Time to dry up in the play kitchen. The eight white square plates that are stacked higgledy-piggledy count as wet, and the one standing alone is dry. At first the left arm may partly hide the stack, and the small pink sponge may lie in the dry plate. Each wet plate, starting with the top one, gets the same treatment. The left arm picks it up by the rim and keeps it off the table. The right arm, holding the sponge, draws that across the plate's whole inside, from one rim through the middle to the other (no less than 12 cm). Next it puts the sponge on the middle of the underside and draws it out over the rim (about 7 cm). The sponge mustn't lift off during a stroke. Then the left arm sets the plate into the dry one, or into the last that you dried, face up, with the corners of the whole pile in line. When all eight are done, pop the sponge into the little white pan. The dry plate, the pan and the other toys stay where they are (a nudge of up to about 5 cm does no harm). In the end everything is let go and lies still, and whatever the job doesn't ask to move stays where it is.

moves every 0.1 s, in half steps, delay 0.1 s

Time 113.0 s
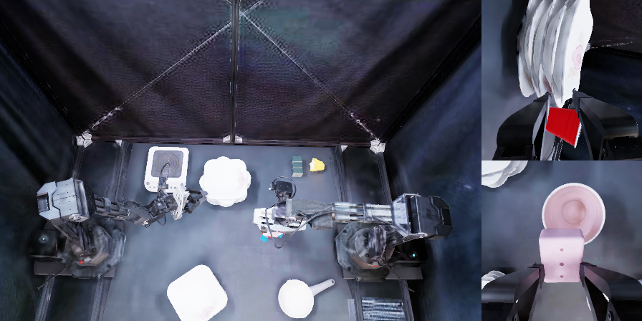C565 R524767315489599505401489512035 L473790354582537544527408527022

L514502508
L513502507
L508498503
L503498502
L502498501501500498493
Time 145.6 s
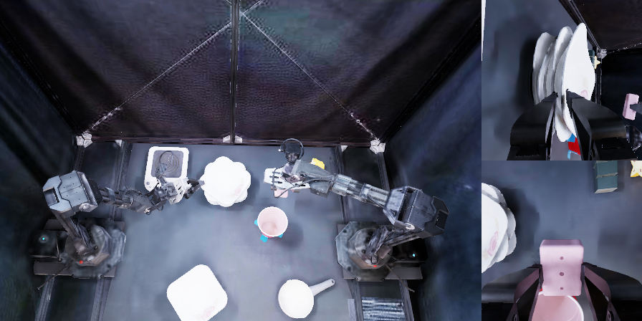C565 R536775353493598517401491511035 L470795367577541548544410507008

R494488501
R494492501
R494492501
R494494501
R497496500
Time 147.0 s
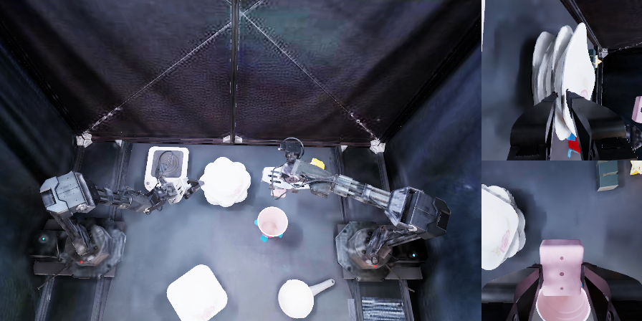C565 R532768351491598519402488516035 L470794366577543547545411507008

R442414440492520514490 L515404489504518498494
R437424437491524516490 L521402485506524499494
R434460437488524513490 L518416489512528501494
R434492442486524512490 L516426495516528502494
R444510454489518509490 L513440499517522500494
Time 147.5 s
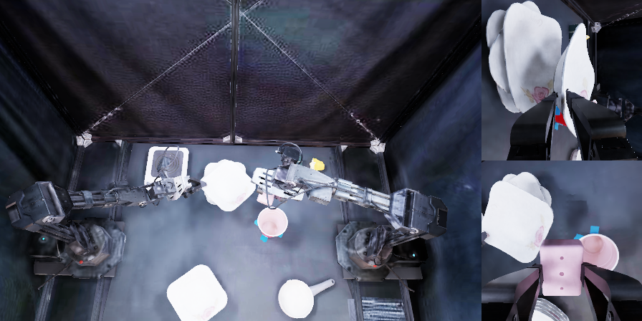C565 R519751338482597515409478535035 L473780359583545533548412498008

R439516475493514507490 L515438496520524500494
R430520494494510505490 L517436493522528501494
R448520500496506502490 L514444501518520499494
R460518508 L513442499520522500494
R465514514 L514440498518524499494
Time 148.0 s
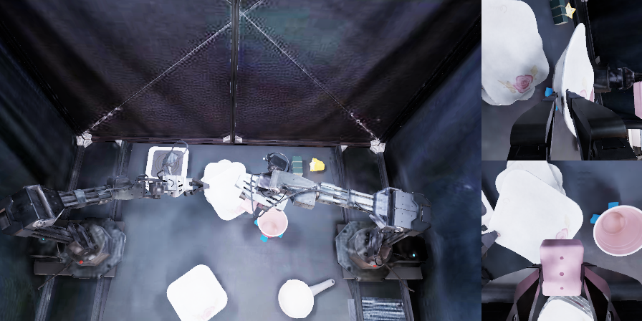C565 R507753334478597512414475545035 L476772354587545519548415478008

R472514514 L512442504518518499494
R484512508 L512448504517516497494
R494510505 L511450505512514497494
R498508503 L510450507511512495494
R499506504 L507452510509510494494
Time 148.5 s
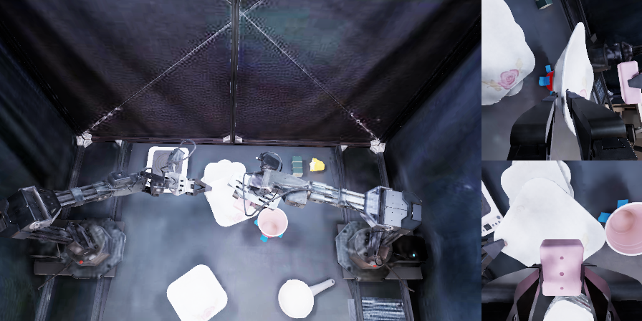C565 R503754335478597512414475545035 L478766350589546507545419463008

R499506504 L508456513508506496494
R501506506 L507458515506504495494
R502506504 L508458513506506495494
R500502503 L507456515506506495494
R502504504 L507460515504502495494
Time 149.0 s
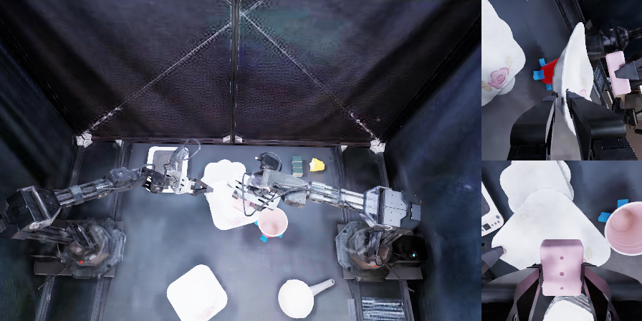C565 R503755335478597512414475545035 L480763348589546500541421455008

L503466520504498495494
L502470521502496494494
L502470524502494494494
L502470524500492493494
L504472525502492494494
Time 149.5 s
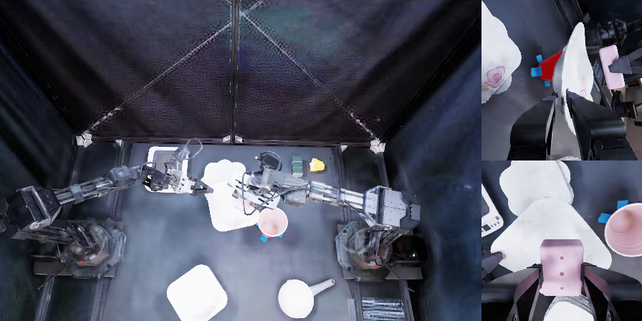C565 R503755336479597512414476545035 L480762347588547497540421453008

L504472525500492493494
L501476518502492494494
L499486512
L501490506
hold
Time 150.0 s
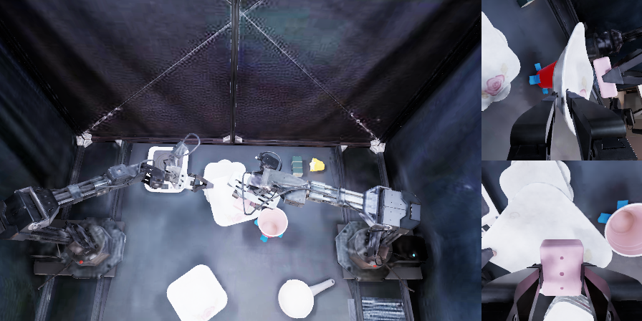C565 R503755336479597512414476545035 L480758350590545500540421454008

hold
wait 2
R480508480493500500490
R458516459487500501490
R463514463490500500490
R458512452488498499490
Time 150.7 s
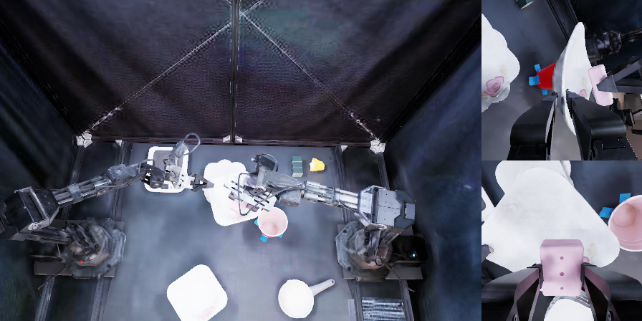C565 R499757333479598508414478546035 L480758350590544501540420454008

R448512445486498499490
R460510456490498500490
R456512455491496506490
R447514454490498510490
R453518463493498513490
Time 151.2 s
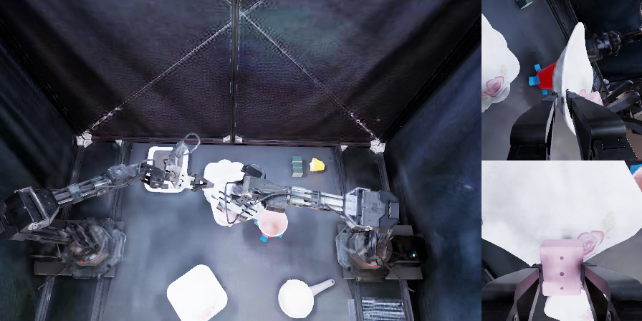C565 R490761325479598500413481546035 L480758350590544501540421454008

R468518476499496514490
R490516500505496514490
R508516513510498510490
R522508531515500506490
R530506544519502501490
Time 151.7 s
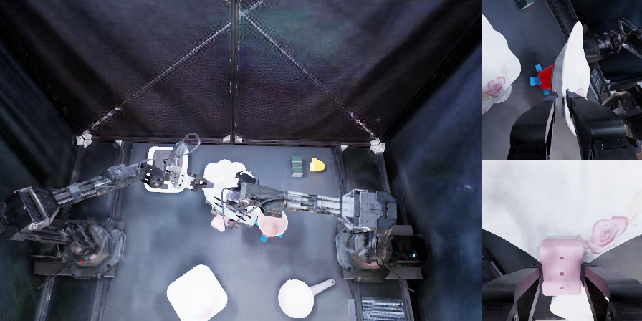C565 R486766324471596501414474544035 L480758350590545501540421453008

R535504557525504496490 L502498497
R536504563529506494490
R537502569536510491490
R537502569537514490490 L501502496
R537496564541514488490 L501500496
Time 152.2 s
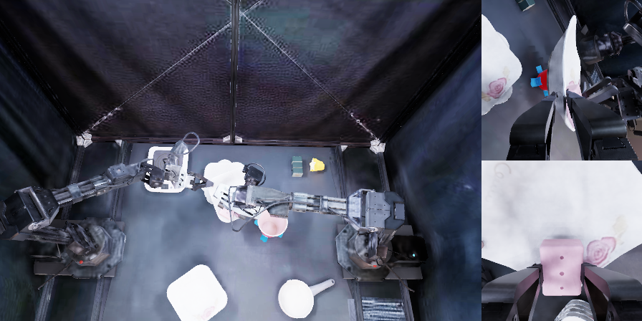C565 R492768335475595521415468541035 L480758351590544502540421453008

R536492556542512486490 L502500497
R537482551542512486490 L501500496
R539476548541512488490 L501500496
R542468551537512490490 L501502496
R544462555534512490490 L501502496
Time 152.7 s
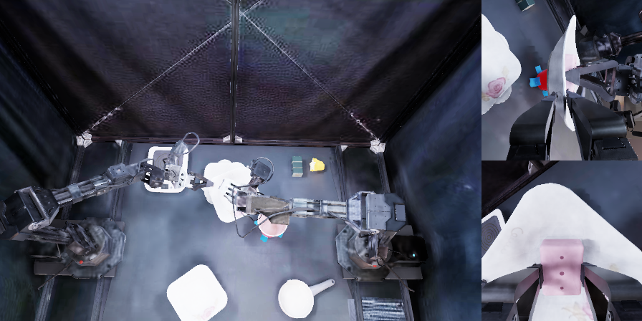C565 R498766347486586549416464540035 L480758351590544502540420454008

R546458559529510491490 L501502496
R550456561525508493490
R553448560520508497490
R556444566517510497490 L500502497
R571450552526504499490 L501494491497506498493
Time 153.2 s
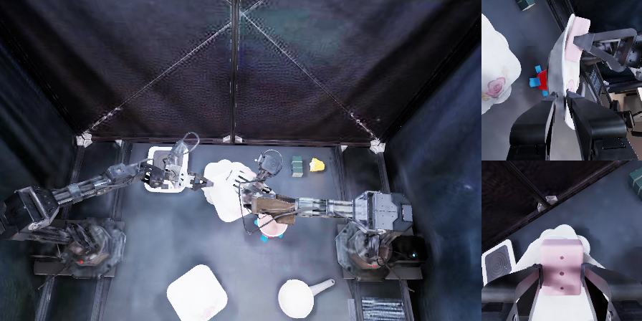C565 R506759357493577564416461537035 L480758351590544501540420455008

R580456529536496499490 L503488490492508494493
R563468516531496498490 L503488492494508495493
R560470502531496498490 L506480492489510492493
R560464482533492499490 L505476496485510489493
R553460474532490501490 L504482501484508491493
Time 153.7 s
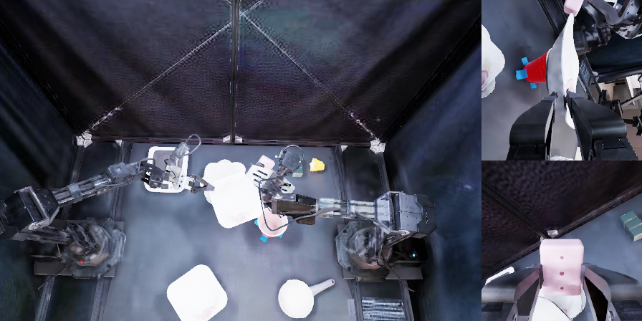C565 R521751362494562578415455529035 L481755345591540491532416456009

R547460462533490499490 L501480508483506490493
R550460455536492499490 L503476507481508489493
R543462455533492499490 L501476506482508487493
R537464445533490499490 L504476505482508487493
R536466440536490499490 L504474505481510486493
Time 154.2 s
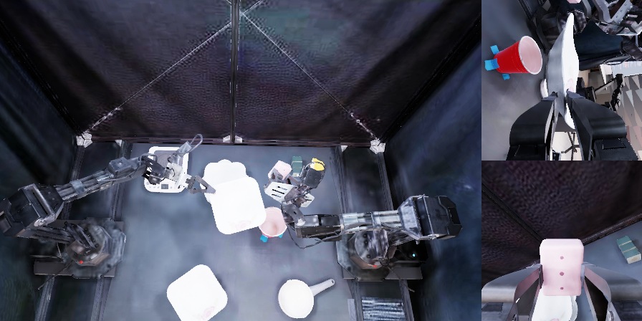C565 R531743354488542590415450513035 L482749341592530476520409464009

R531470441531492498490 L503476507484510488493
R521470434533492499490 L504476505482510487493
R517470429536492499490 L504472505482508487493
R512472429533492499490 L504474505481508489493
R501472427534492497490 L504472505479508488493
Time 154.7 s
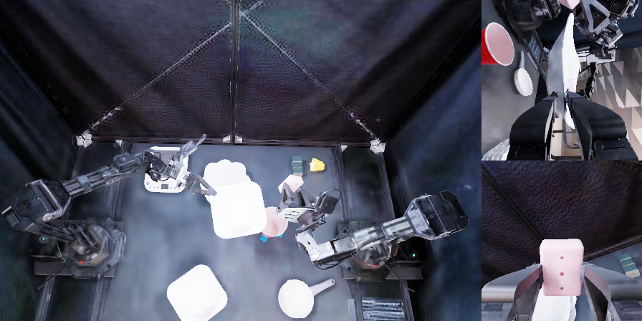C565 R537736340483521596414448496035 L483743336591517462508404474008

R495474425537492497490 L505470504478510486493
R491478431534492497490 L504474508481508489493
R481478431536490499490 L505472506479510488493
R473476428540490499490 L505470504478512486493
R473480438533492502490 L505474504481508489493
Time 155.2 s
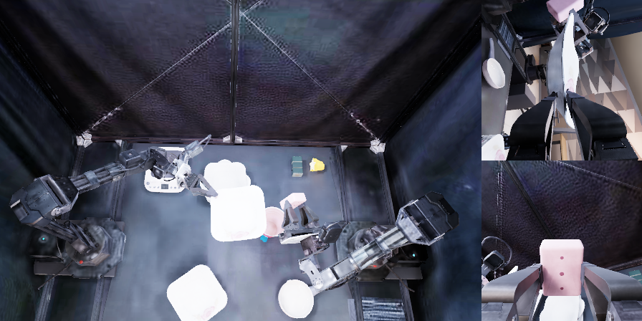C565 R536731326479498598414453480035 L484736333587503450496401487008

R464478437533490502490 L504472501479510488493
R454474434536490501490 L507468497479512485493
R460480446530492502490 L505474496482512487493
R454480447532490501490 L506472495479512488493
R446476446536490501490 L506468495478512486493
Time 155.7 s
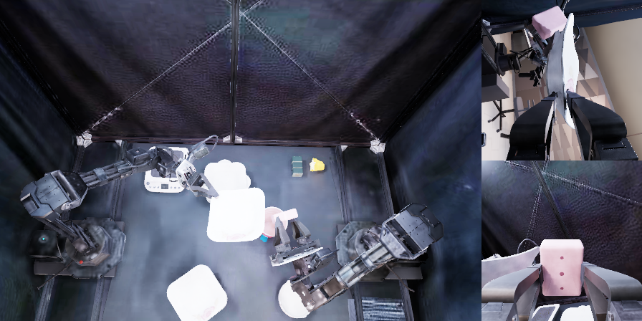C565 R528727315473475593416459465035 L485730330580488442486401501008

R452480453532492501490 L505474496481510489493
R449478458532492501490 L505472496481512486493
R441472459535490503490 L506468495479514485493
R449474468530492502490 L506472499481510489493
R447472474530494502490 L507474497481510489493
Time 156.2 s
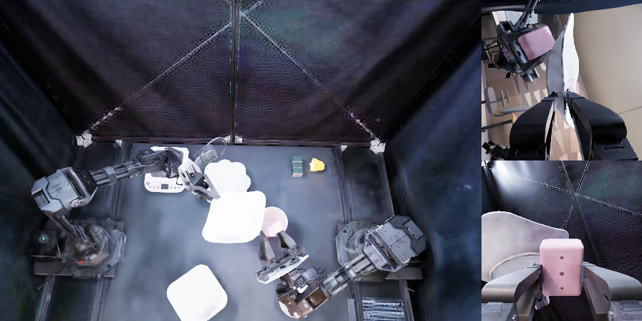C565 R516722305467454582418470451035 L486723325571473436478404517008

R444472474530492502490 L506474499481510489493
R445474477529492501490 L506474499481510489493
R465480484519494501490 L505482504486506492493
R471484486516496502490 L504486505489504495493
R473486490515496503490 L504486508489504495493
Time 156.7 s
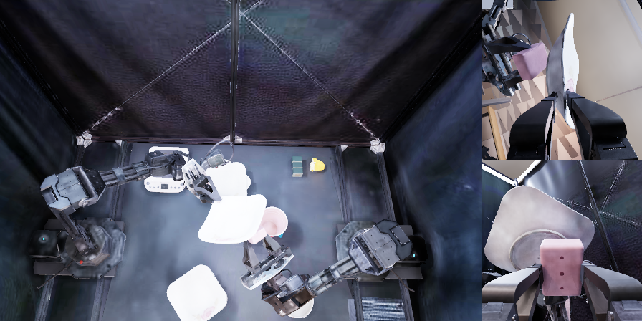C565 R505717301464439571421480442035 L487718322563461433473408529008

R473486493514496501490 L503488510489504495493
R476486495512496501490 L503490507492502494493
R479488495512496501490 L504492508491502496493
R482490494509498501490 L503492510492500497493
R485490494509498501490 L505494511492500497493
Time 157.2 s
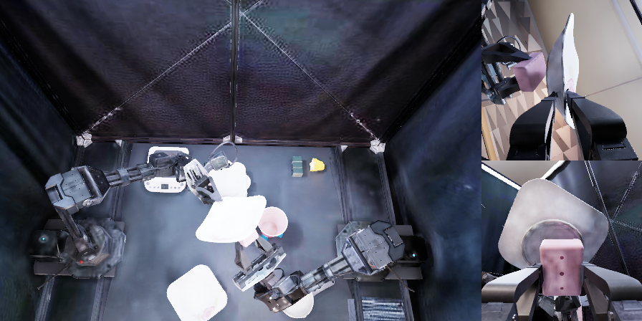C565 R500715300463433564422486439035 L487716321558455432471411535008

R485492494509498501490 L502492511494500495493
R486492495508498503490 L503494510494500498493
R493492500 L502496511
R498494499 L502500514
R501496498 L502500514
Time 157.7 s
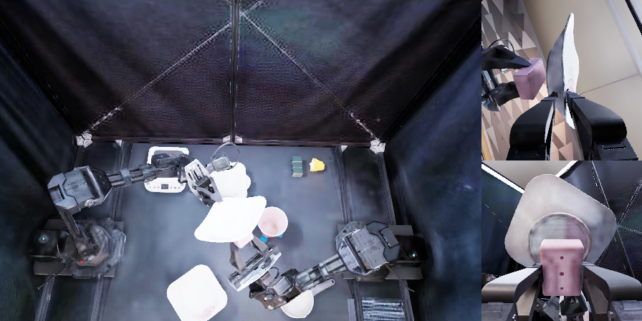C565 R497714299463429560423488438035 L488714320556452432470412538008

R501496498 L502500514
R501496498 L502500514
L502502514
L502502511
L500500510
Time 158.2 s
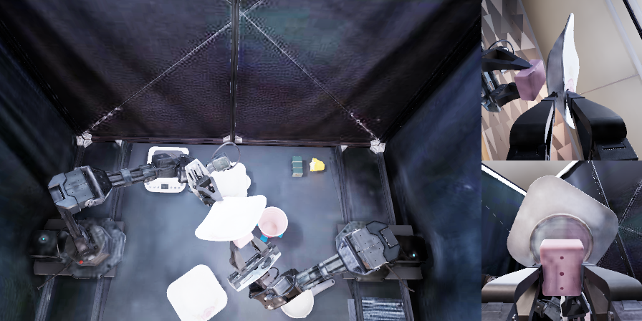C565 R497714299463429560423488438035 L488714321556451433471413539008

L500500507
L501500506
L499498502
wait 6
R498494506499492504490
R497488510497484510490
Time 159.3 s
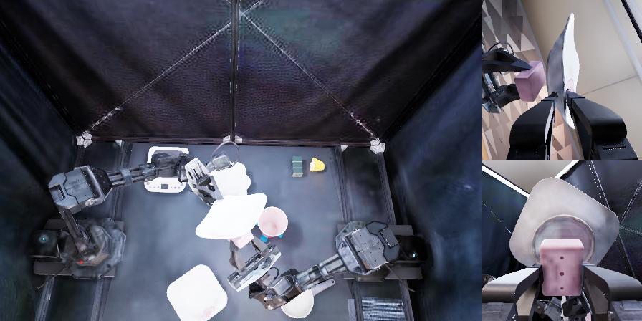C565 R497714299463429560423487437035 L488714321557451434470413539008

R497484518498482513490
R498480523498482513490
R497474528495488506490
R493474527493494500490
R496474519486498495490
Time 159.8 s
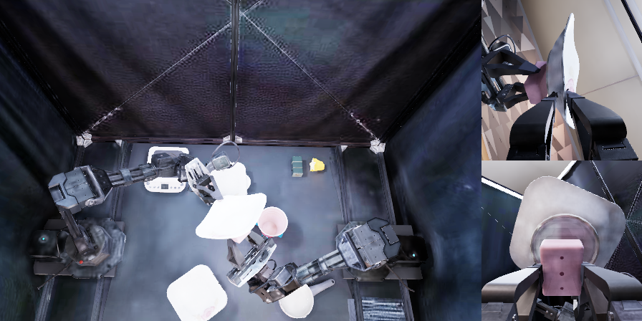C565 R495711302461428557432481429035 L488714321557451434470413539008

R501476513482502494490
R507470500484502495490
R511464488486502495490
R515454476486500495490
R517442470484500495490 L501502496
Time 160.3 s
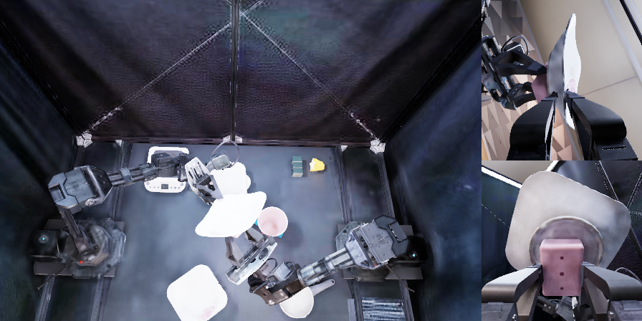C565 R494708303457436564430479432035 L488714322557451434470413539008

R518434469478500494490
R521430468473502490490
R519428474468502489490
R517426480467502488490
R511428491465504487490
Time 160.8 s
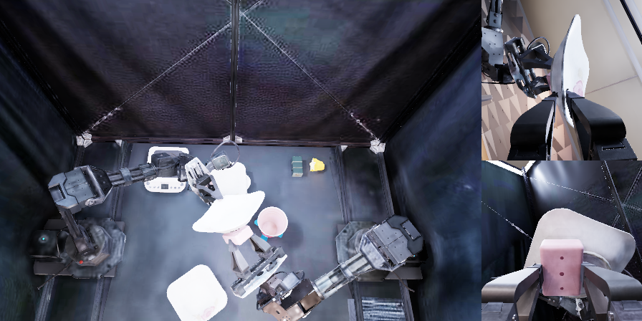C565 R496696296453453575426475437035 L488714322557451434470413539008

R510428497465504487490
R505420504471502492490
R502414511478502496490
R500414510486502499490
R499422504492502501490
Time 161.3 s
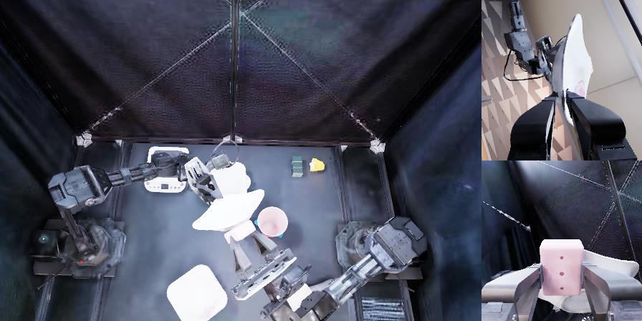C565 R496681294451474583422470445035 L488714322557451434470413539007

R507448487485502497490 L502512484509508501494
R515470476476504492490 L503524472518512503494
R518492476481498486490 L507542460527516507494
R515506483489492482490 L510550453533520509494
R510522493500480476490 L510554453535522510494
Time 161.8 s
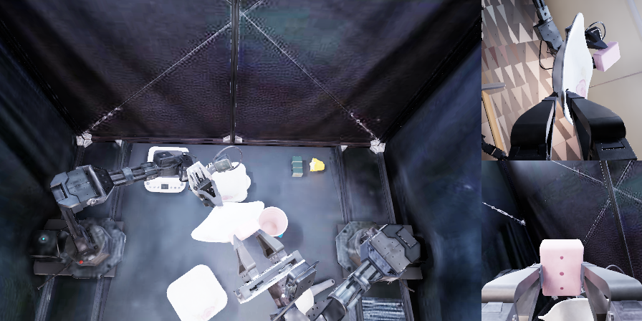C565 R498674292451488586420469449035 L488719317553461424475408530007

R514528505506474475490 L511556454537522510494
R518540513505466476490 L510558453537522510494
R519550514500462476490 L507556453537522510494
R520560517492462480490 L499562454536520509494
R519566519485466484490 L489568457533518509494
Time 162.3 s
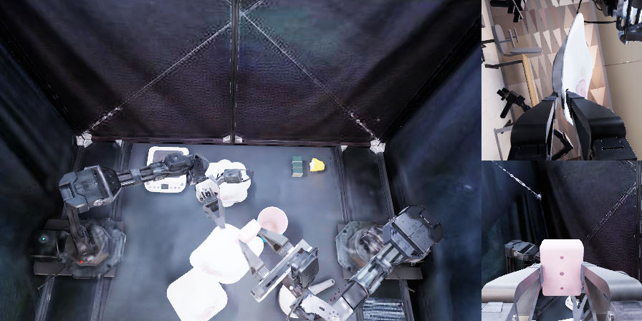C565 R501682293432498573428484432035 L488732306539489409486401505007

R513548517485478489490 L491550471522512506494
R509548514483482490490 L484548474521512505494
R511552515480484490490 L479558475522512506494
R511552515478484489490 L476560472522512506494
R511554518474488491490 L471562469522514506494
